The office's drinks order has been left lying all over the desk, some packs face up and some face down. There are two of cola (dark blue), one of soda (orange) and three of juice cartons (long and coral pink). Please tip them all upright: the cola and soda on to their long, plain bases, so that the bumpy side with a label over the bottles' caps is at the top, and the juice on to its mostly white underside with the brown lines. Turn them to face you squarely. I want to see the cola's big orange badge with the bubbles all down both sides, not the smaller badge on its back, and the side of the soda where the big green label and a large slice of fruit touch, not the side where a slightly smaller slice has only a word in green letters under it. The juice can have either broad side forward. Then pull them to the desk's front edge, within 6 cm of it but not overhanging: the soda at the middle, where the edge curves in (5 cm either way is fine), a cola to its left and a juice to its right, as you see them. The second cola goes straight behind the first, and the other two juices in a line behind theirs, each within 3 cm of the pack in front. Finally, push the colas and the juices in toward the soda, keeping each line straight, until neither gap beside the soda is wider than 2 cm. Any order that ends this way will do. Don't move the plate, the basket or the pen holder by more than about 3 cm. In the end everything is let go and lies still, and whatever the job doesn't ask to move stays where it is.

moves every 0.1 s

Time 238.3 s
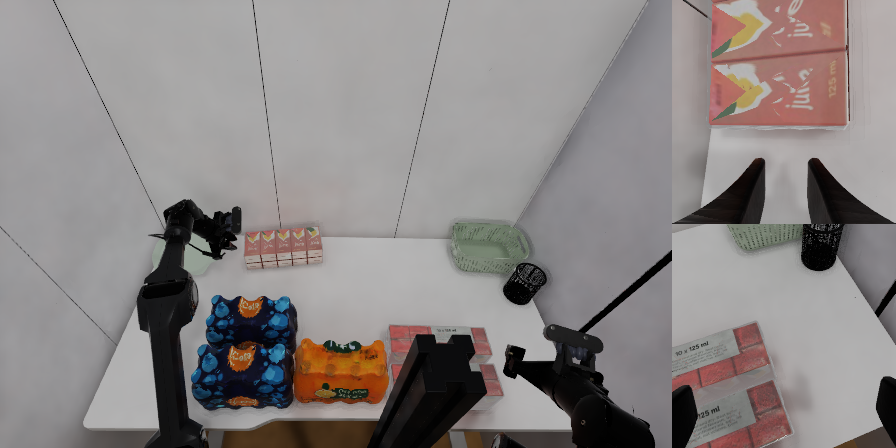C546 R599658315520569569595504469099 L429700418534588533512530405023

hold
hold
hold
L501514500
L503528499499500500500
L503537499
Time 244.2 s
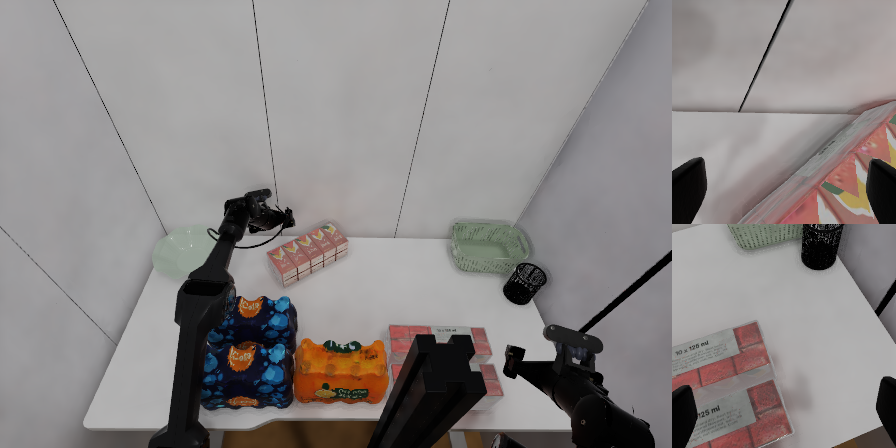C546 R599658315520570569595504469099 L462694435528579554594467499089

L504523521500480488500
L504519510501492495500
L504509507503497498500
L504501505503499499500
L505497505503500499500
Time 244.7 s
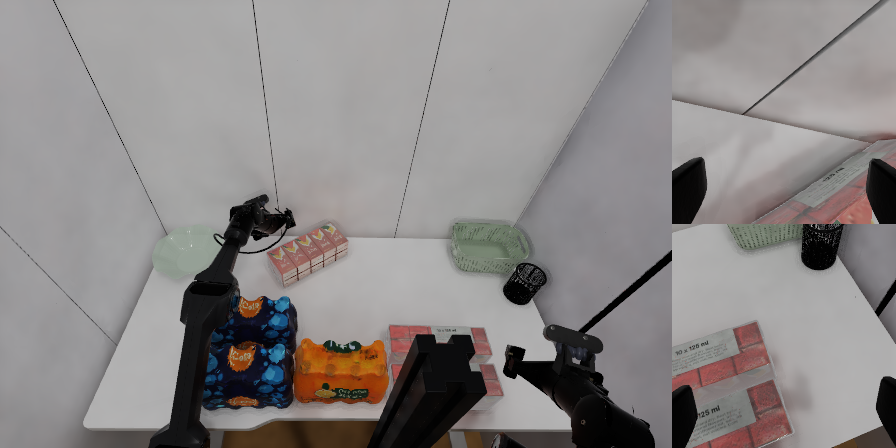C546 R599658315520570569595504469099 L462701437526579556591461512089

L505494504503500499500
L505494504503500500500
L505495504
L503496503
L501497502
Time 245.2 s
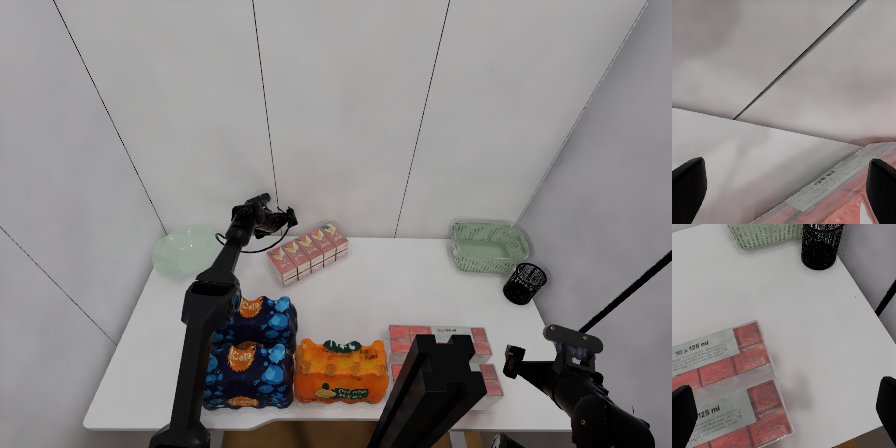C546 R599658315520570569595504469099 L464699438527577558591460511089

hold
hold
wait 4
L498516503
L496530506
L495538507500501500500
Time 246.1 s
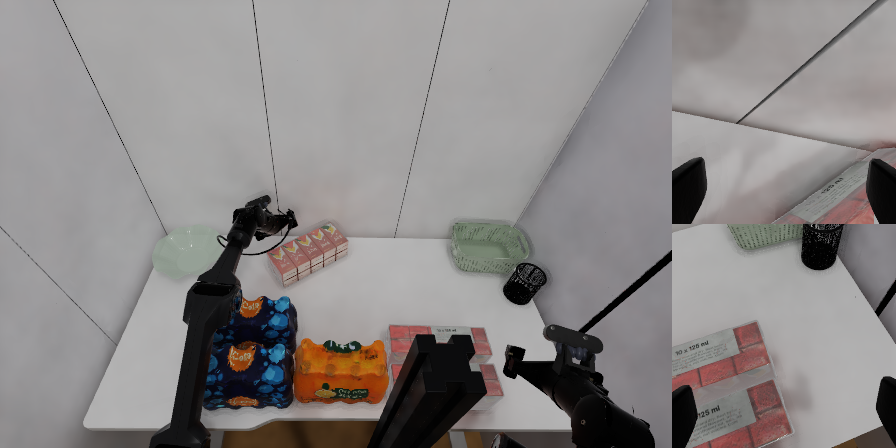C546 R599658315520570569595504469099 L463703439526577558591460511089

L495539507
L497537504
L498534502
L506524488496496498500
L515516474489492496500
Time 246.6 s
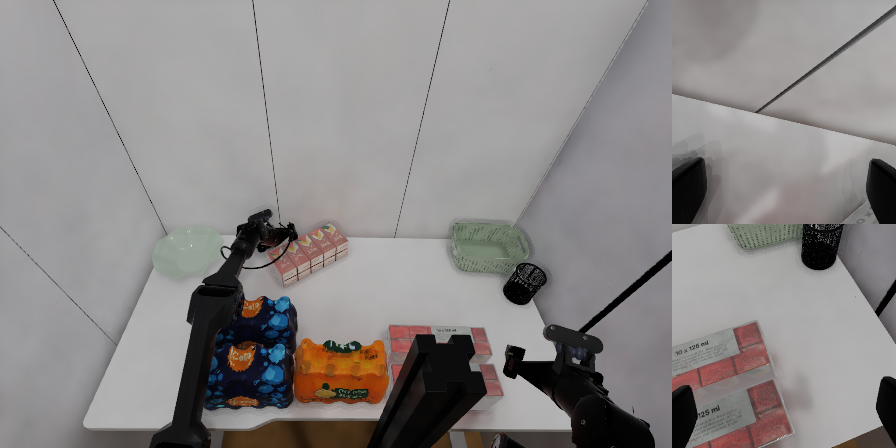C546 R599658315520570569595504469099 L463718440526577558590459514090

L513508476490493497500
L521510469487493497500
L528513462484494498500
L527514466486497499500
L533514462485497498500
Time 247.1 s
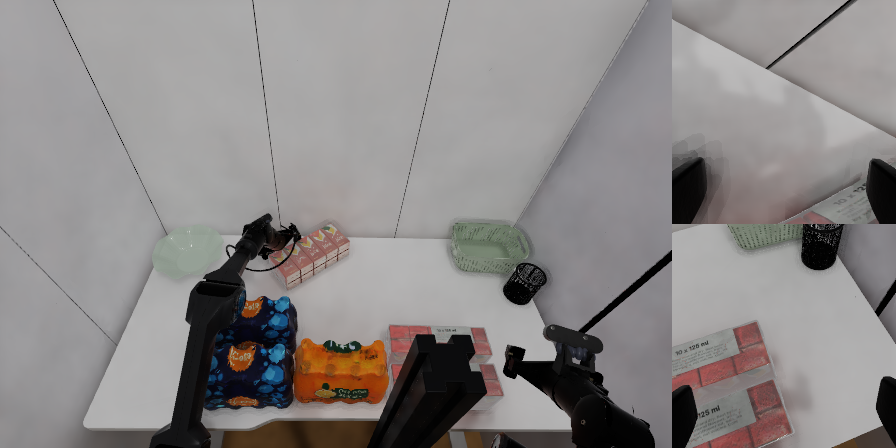C546 R599658315520570569595504469099 L466716433521582554584457532090

L537516455484496497500
L535517458485497498500
L538518454484497498500
L539518451483496498500
L534519455484497498500
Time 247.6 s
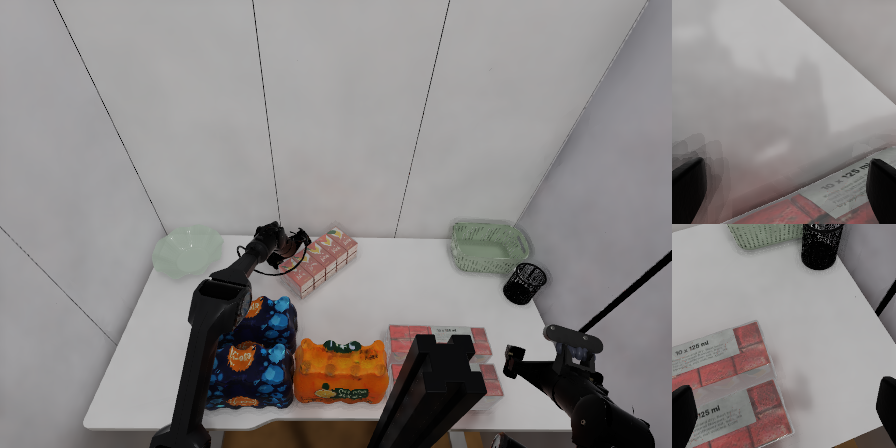C546 R599658315520570569595504469099 L475716423520586547577457547090

L532518458484496499500
L530516459483494500500
L529514459482492501500
L530513458481491501500
L529511461482491501500
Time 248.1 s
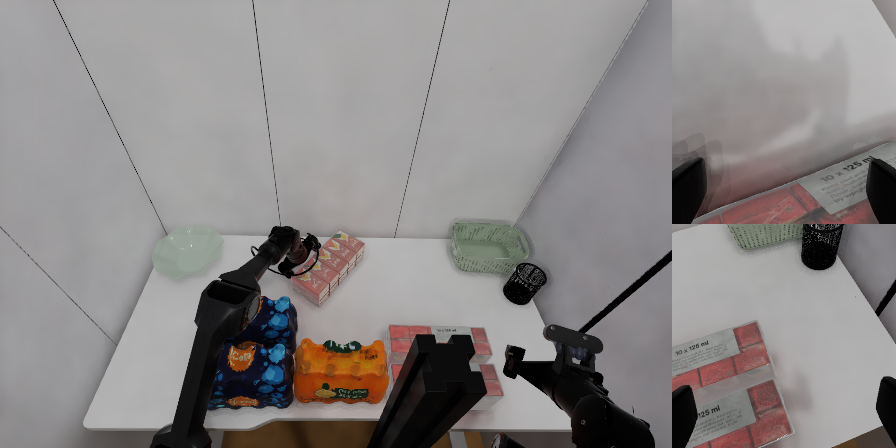C546 R599658315520570569595504469099 L482716414515591537567463564090

L527510464484492500500
L526509468486492500500
L524509470487492500500
L525508471485495494500
L526508472483497487500
